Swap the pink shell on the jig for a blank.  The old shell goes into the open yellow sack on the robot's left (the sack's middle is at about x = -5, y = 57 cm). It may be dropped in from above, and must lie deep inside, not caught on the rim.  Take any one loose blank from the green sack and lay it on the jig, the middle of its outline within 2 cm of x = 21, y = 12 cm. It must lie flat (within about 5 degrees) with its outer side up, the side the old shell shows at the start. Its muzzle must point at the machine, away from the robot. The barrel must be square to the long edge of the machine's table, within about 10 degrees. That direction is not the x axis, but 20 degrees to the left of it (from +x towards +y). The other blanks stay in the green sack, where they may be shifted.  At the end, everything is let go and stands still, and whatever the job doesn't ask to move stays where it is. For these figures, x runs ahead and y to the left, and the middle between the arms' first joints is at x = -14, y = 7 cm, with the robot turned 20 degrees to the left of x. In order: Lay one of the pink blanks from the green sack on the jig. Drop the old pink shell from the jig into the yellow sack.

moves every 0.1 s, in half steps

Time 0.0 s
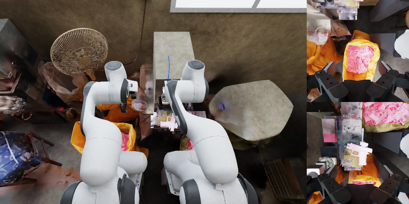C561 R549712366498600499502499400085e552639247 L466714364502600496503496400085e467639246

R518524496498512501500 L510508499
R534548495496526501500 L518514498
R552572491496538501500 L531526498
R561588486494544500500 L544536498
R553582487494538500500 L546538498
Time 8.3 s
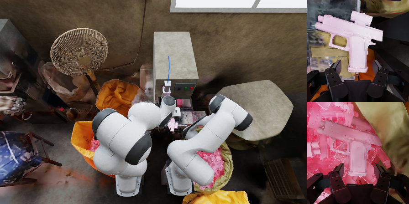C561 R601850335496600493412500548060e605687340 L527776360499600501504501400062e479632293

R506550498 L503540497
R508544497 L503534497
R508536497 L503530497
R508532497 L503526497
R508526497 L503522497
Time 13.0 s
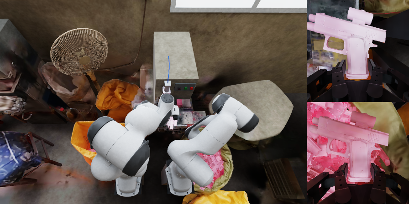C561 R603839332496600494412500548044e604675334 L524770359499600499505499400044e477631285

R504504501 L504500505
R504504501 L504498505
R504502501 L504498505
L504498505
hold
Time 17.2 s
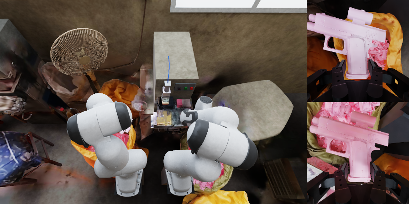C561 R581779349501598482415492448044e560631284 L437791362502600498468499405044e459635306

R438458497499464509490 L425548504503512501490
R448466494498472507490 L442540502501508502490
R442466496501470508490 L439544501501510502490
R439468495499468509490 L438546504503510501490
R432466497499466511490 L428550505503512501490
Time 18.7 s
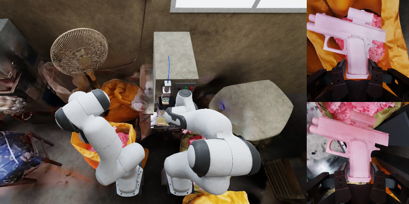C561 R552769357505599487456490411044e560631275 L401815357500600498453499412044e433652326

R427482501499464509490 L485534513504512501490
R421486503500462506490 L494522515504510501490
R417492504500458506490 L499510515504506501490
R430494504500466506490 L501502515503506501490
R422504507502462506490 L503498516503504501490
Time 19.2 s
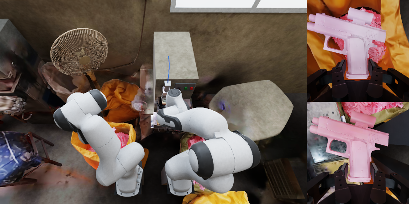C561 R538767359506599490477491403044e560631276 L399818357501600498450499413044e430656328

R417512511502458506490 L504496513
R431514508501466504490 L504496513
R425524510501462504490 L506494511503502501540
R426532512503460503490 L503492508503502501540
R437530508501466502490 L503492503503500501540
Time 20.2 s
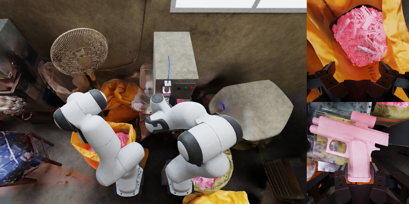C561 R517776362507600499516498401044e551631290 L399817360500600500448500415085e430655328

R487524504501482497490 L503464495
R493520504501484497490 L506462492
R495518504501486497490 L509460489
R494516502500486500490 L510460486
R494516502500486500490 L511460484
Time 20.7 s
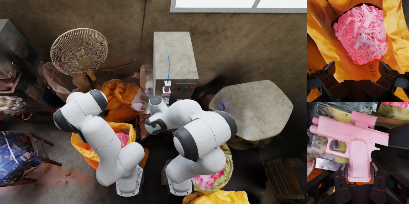C561 R516779362508600500521498402044e548631294 L398814361499600501448501415085e431653326

R496514501500488500490 L511464484
R496510501499490498490 L513470483
R498506501499492498490 L513476483
R498504501499492498490 L513480483
R498502501500492500490 L511482484
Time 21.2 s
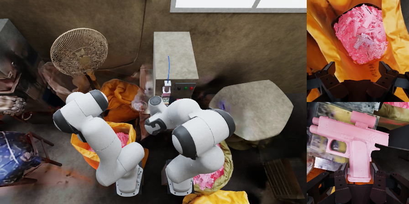C561 R516780362508600500524498403044e547632295 L399812361499600501448501415085e433651325

R497502499500494500490 L511482484
L511482488
L508486493
L505492496
hold
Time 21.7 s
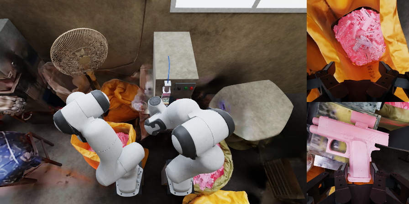C561 R515780362508600500526498403044e547632295 L400810359500600500449500414085e435649323

hold
L498504501
L498504501
L499504503
L499504503
L499504503
L499504503
L499504503
L499504503
L499504503
L499504503
L499504503
L499504503
L499504503
L497504503
L497502503
hold
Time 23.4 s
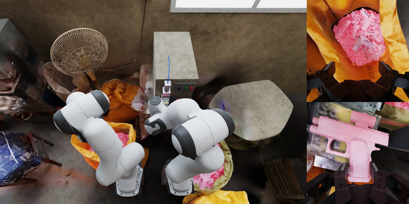C561 R516781362508600500526498403044e547632295 L400810359500600500449500414085e435649323

hold
hold
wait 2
R499504503502498499490
R499510504
R499516503
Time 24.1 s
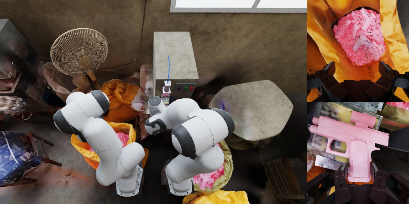C561 R516781363508600501527499404044e547632296 L400810359500600500449500414085e434649323

R500520500
R500522500
R500500500500500500490
R500500500
hold
hold
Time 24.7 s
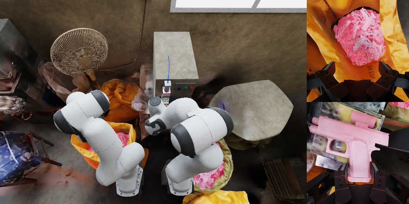C561 R515781363507600502527500404044e546632297 L400810359500600500449500414085e434649323

R500500500500500500521
R500500500500500500521
R500500500500500500521
R500500500500500500514
R500500500500500500505
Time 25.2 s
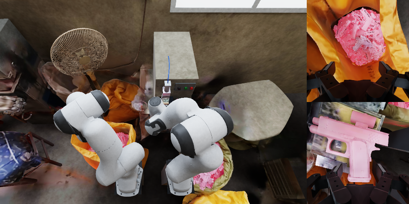C561 R515781363507600502527500404065e547632296 L400810359500600500449500414085e434649323

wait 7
R500478500
R500456500
R500416494500500500510
R501380485500500500510
R500362475500500500517
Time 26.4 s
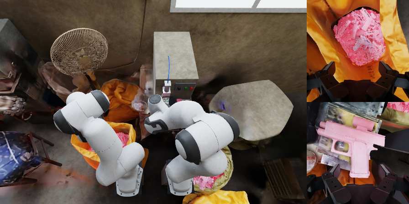C561 R516773364509600502528500404076e551631289 L400810359500600500449500414085e434649323

R498356463501502502510
R496394463499502504507
R493434466
R492470471496502506500
R492492471492500503500
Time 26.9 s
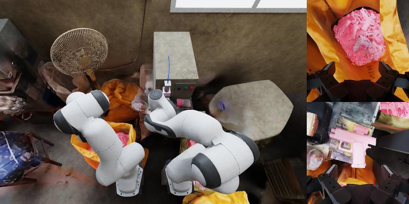C561 R516758362508600505528502404084e561632273 L400810359500600500449500414085e434649323

R493500473492500503500
R491498480
R494496489
R498494494
R500494500
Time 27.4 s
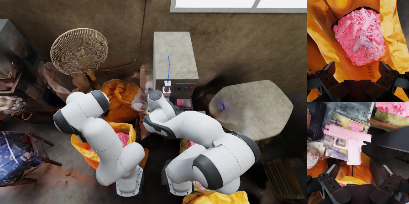C561 R515758359508600502528500404084e562632272 L400810359500600500449500414085e434649323

R503496501
hold
hold
hold
hold
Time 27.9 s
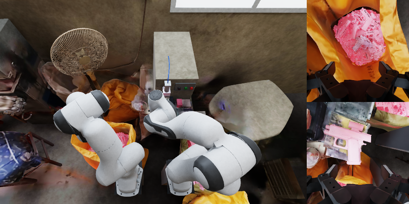C561 R515757359507600502528500404084e562632271 L400810359500600500449500414085e434649323

hold
hold
hold
hold
hold
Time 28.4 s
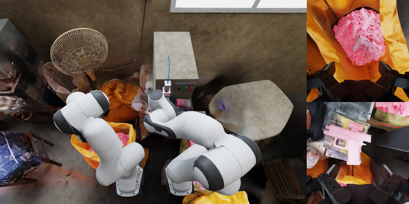C561 R516758359507600502528500404084e562632271 L400810359500600500449500414085e434649323

hold
hold
hold
hold
hold
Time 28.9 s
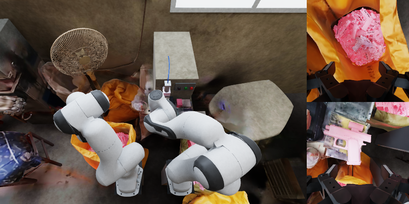C561 R516758359507600502528500404084e562632271 L400810359500600500449500414085e434649323

hold
hold
hold
hold
hold
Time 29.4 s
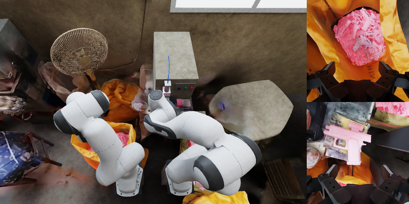C561 R516758359507600502528500404084e562632271 L400810359500600500449500414085e434649323

done
